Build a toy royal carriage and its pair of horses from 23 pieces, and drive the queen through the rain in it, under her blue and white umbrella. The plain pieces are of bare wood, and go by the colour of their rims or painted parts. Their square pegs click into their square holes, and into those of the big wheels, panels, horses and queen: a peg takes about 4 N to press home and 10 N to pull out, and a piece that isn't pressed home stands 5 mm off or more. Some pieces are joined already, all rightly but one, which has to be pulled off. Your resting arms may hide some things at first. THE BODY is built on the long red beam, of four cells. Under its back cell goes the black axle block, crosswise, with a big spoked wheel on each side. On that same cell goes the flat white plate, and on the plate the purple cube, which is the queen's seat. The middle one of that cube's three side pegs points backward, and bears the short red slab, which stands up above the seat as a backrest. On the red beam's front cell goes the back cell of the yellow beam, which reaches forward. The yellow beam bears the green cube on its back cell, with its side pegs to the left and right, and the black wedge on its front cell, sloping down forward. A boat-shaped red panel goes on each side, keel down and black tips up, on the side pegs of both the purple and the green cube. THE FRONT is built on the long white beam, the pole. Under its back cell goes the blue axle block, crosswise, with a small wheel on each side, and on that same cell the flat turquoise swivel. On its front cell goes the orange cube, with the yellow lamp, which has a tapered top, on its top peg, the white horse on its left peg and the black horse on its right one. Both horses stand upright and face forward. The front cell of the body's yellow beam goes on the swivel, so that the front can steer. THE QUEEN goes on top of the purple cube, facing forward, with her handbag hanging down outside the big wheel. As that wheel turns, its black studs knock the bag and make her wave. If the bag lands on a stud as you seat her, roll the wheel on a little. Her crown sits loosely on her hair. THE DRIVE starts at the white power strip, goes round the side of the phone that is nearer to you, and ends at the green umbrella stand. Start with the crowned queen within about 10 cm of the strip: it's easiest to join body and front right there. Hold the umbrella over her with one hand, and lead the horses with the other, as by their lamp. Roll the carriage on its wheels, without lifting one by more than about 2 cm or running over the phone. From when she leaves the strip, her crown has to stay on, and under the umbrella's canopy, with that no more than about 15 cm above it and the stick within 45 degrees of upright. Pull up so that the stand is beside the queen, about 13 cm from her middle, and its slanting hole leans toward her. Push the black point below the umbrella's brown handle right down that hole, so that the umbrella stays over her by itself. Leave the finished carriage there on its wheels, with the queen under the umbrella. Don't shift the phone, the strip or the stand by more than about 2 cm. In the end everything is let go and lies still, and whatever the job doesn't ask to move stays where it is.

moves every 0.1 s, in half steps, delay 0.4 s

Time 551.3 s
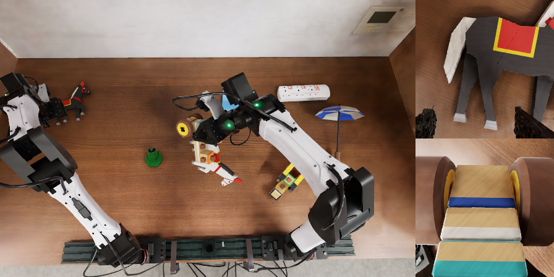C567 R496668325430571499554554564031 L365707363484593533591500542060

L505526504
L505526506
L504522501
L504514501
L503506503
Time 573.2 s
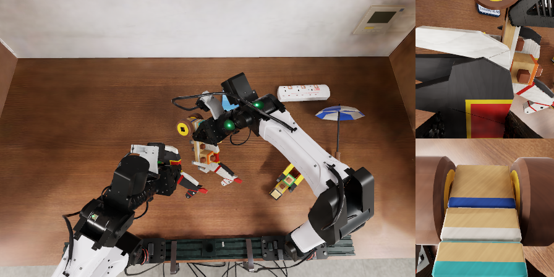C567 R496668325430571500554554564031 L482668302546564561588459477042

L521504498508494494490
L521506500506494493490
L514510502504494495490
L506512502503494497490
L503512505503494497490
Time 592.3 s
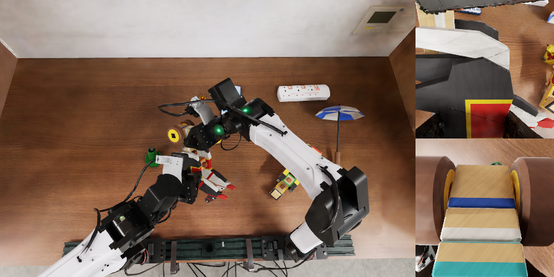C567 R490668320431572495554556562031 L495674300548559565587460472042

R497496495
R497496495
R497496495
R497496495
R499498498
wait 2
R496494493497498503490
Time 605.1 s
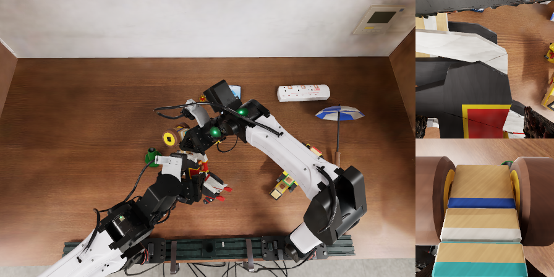C567 R487668317430570492551558563031 L495675299547560564588460473074

R506502508
R506502508
R508502509
R506502508
R508502509
R506502508
R506502508
R506502508
R508502509 L491492489502500499500
R506502508 L482482478506500495500
R506502508 L473472465508500494500
R506502508 L471468458509500492500
R525506514499506496490 L479482471506500495500
R544508519495510494490 L489492486
R562516529487518488490 L493506494
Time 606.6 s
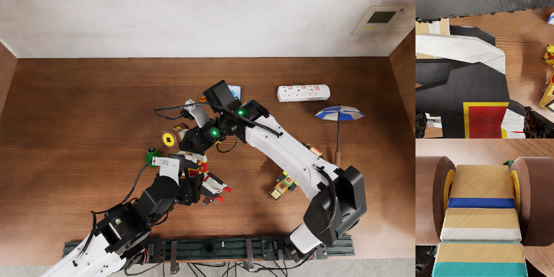C567 R486668317430570491550558564031 L493673298548558566587459472074

R574520539482526484490 L495508494
R571522542480530484490 L495508494
R566522546480532484490 L495508494
R564526546478534481490 L495508494
R564530544477536479490 L495508494
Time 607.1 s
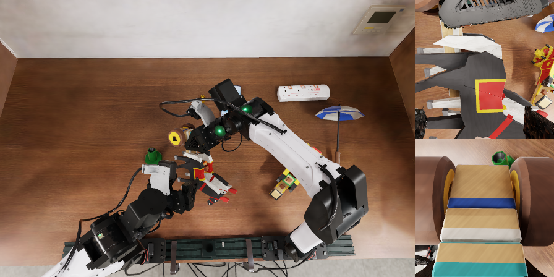C567 R492670318432573490556560557031 L490668294551552568585457469074

R563530541475536478490 L497506495
R563530540475536478490 L499502496
R564530538475536478490
R565530536475536478490
R563530533475536478490 L509498497508510507500
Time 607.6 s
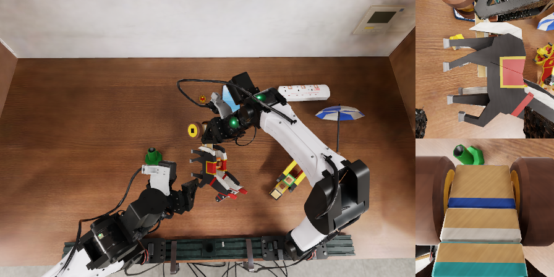C567 R504673324438578490571561534031 L490669294550553568585458470074

R564530531475538478490 L521496494519520514500
R565530528474538476490 L529494492528530519500
R568530524474538476490 L531494493533532522500
R568530524474536476490 L529494492534534525500
R568530522473536478490 L529494492536536527500
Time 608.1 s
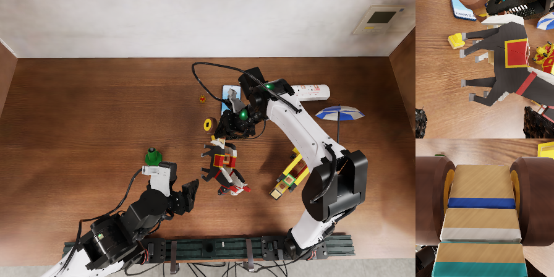C567 R514677329445582488582556507031 L491668293551553568585458468074

R569532520473536478490 L531494493536536527500
R568530516472536475490 L534496491536538527500
R569530512472536475490 L537500488535538529500
R569530512472536475490 L536502485533540529500
R570532510472536475490 L527504487523530521500
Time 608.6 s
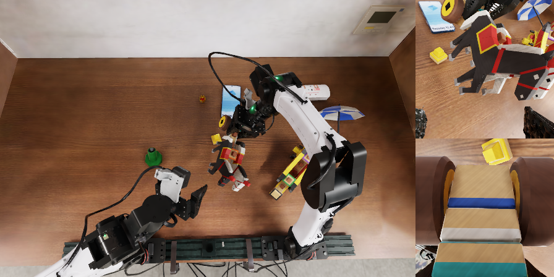C567 R524681332451586485587545479031 L497666291560545567580475445074

R571534508472536475490 L517504491514520515500
R570534504472534475490 L512504493508514509500
R571534500470534474490 L510504495505510506500
R571536500470534474490 L510502495503508503500
R571540498471534473490 L507502496501508502500
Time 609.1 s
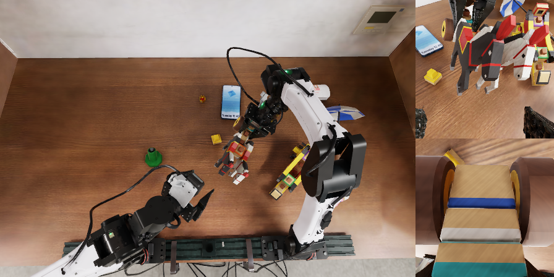C567 R534685334457588479583529453031 L502665290565541564571498429074

R560548495474528476490 L507502496502506501500
R550552492479520479490 L507502496502506501500
R541550489484514485490 L507502498
R535542487487510488490 L507502498
R531544480484506489490 L507502496501506502500
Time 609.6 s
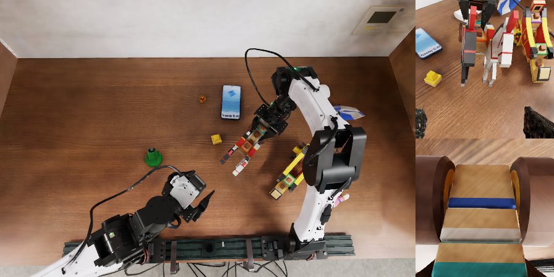C567 R543690335462588472573510433031 L502665290566541563569501427074

R527544481486502490490 L507502496501506502500
R525546480488500490490 L507502496
R523544478488500490490 L507502496
R523538478488500492490 L507502496
R523538478488500492490 L507502498
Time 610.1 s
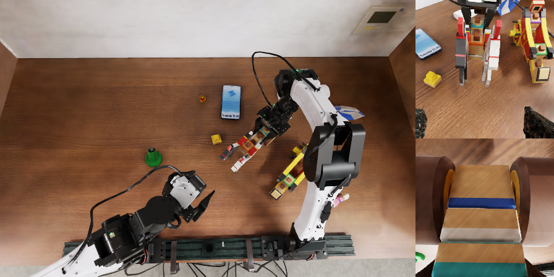C567 R546695336463589472568505427031 L502665290566541563569501427074

R523540480488500492490 L505502497
R523538478488500492490 L505500497
R523534478488500492490
R523528478488500492490
R523526480490500493490
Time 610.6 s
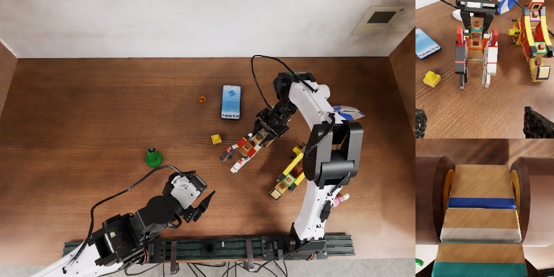C567 R546698336464589472568504426031 L502666289566541562568502427074

R523526480490500493490
R523526480490500493490
R523524480490500493490
R523524480490500493490
R523524480490500493490
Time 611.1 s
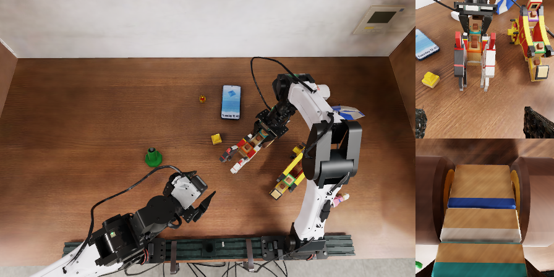C567 R546700336464589471568504426031 L503666289567541562567502426074

R523524480490500493490
R520520483492500493490
R514512489493498494490
R508506494
R503502497
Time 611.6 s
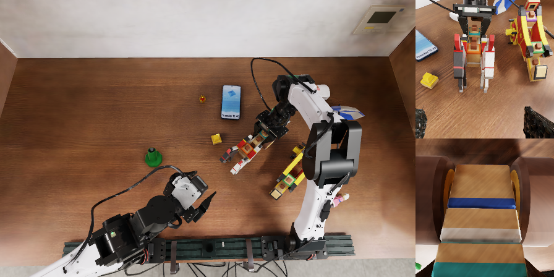C567 R547701335464588470567502426031 L503666289567541561567502425074

R503500497
hold
hold
hold
hold
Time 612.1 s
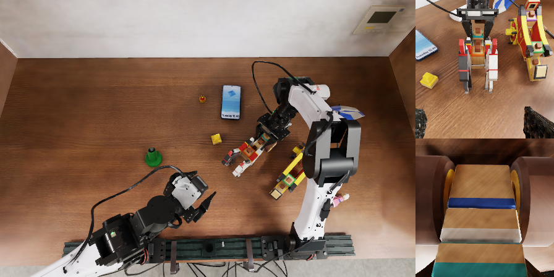C567 R549703334467589468567499426031 L503666289567541561567502425074

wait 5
R499498502502500501521
R499498502502500501521
R499498502502500501518
hold
hold
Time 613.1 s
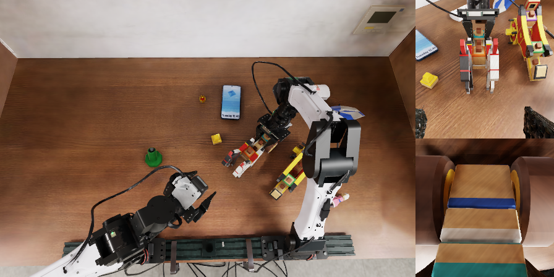C567 R549703333467588467568497426032 L503666289567541561567502425074

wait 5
R501498502502500501530
R501498502502500501530
R499498502502500501514
hold
hold
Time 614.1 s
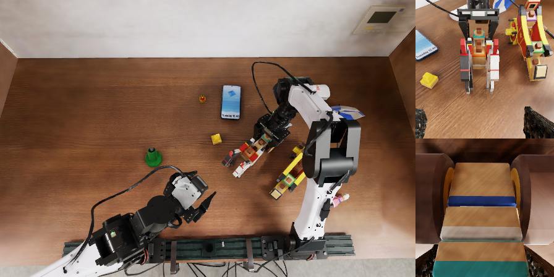C567 R549703333467588466567497426059 L503666289567541561567502425074

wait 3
R491494489503500497500
R479490479506500495500
R467482463507500492500
R458476458507500490500
R461478461506500487500
R477486472503504488500
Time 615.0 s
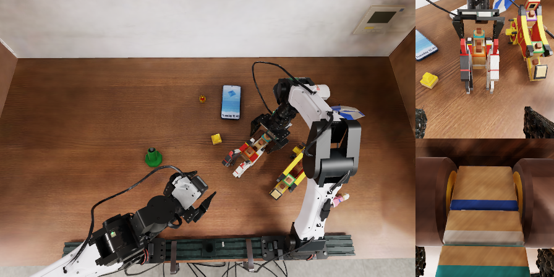C567 R549703333467589468567499426080 L503666289567541561567502425074

R485492475501504488500
R488494478501504490500
R488494478501502490500
R489492480503502490500
R492494483503502490500
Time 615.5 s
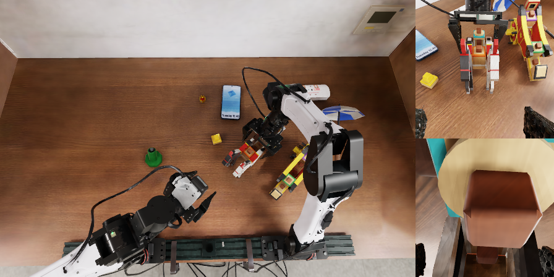C567 R542699327469591472569501427080 L503666289567541561567502425074

R492496483503502490500
R492496483501502490500
R491496481501502490500
R496496486500502492500
R499498489500504492500
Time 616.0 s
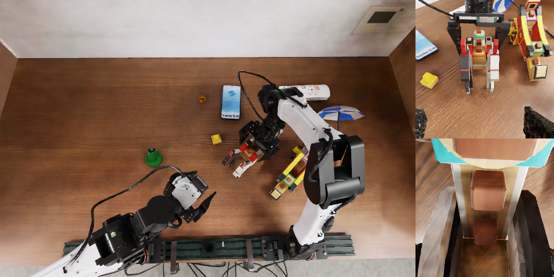C567 R539698324471592474569501427080 L503666289567541561567502425074

R502500492500502494500
R502500492500502494500
R502500494502502494500
R502500494502502494500
R502500492500500494500
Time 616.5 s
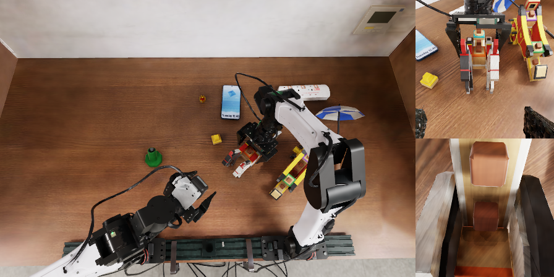C567 R537697323473593475568500427080 L503666289567541561567502425074

R502500492500500494500
R502500492500500494500
R502500492500500494500
R502500492500500494500
R502500492500500494500
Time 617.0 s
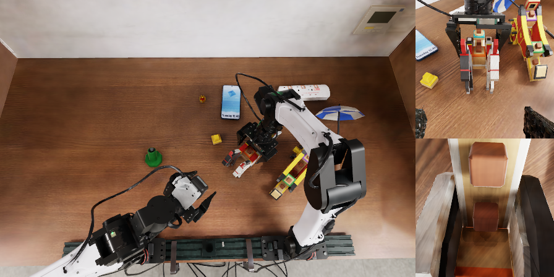C567 R537697323473593475568500427080 L503666289567541561567502425074

R502500494
hold
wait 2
R501500498500500500495
R501500498500500500495
R501500498500500500490
